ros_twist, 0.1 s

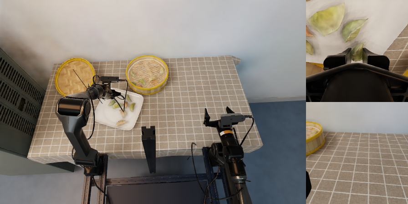R 178 -304 176, 97 -1 -25, -1 -100 3, 100. L 388 244 36, 41 -3 -91, 10 99 1, 21. Camera -167 14 936, 48 -2 -88, -6 -100 -1

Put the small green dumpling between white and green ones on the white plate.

right_twist: {linear: {x: 0.000, y: 0.000, z: 0.000}, angular: {x: 0.00, y: 0.00, z: 0.00}}
right_gripper: {position: 0.100}
left_twist: {linear: {x: 0.000, y: 0.000, z: 0.000}, angular: {x: 0.00, y: 0.00, z: 0.00}}
left_gripper: {position: 0.036}
